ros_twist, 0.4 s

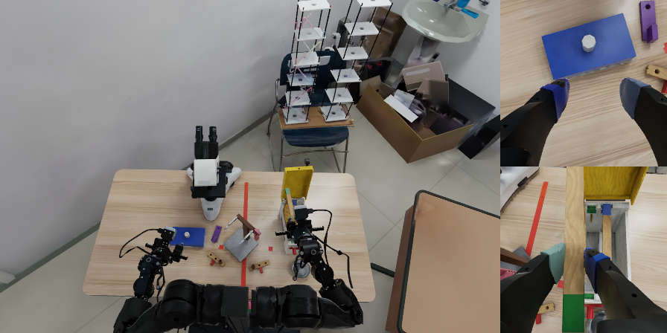R 318 -177 283, 76 13 -64, 16 -99 -2, 16. L 256 274 146, 62 -18 -77, -28 -96 -1, 45. Camera -104 -26 1325, 52 1 -85, 3 -100 1

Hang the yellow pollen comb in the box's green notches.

right_twist: {linear: {x: -0.001, y: -0.023, z: -0.014}, angular: {x: -0.02, y: 0.04, z: -0.09}}
right_gripper: {position: 0.000}
left_twist: {linear: {x: 0.000, y: 0.000, z: 0.000}, angular: {x: 0.00, y: 0.00, z: 0.00}}
left_gripper: {position: 0.044}
